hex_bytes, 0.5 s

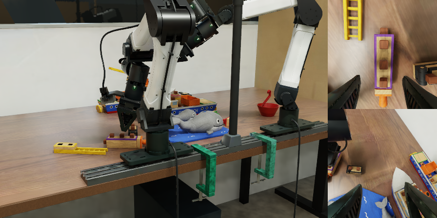R 7 112 1183, -81 58 13, -8 -32 95, 54. L -119 304 1021, -26 97 0, 5 2 100, 55. Camera 379, 0 24 97, 100 0 0

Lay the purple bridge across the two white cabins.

80080080080080080070D7FF82C8A77B88017DD6CF
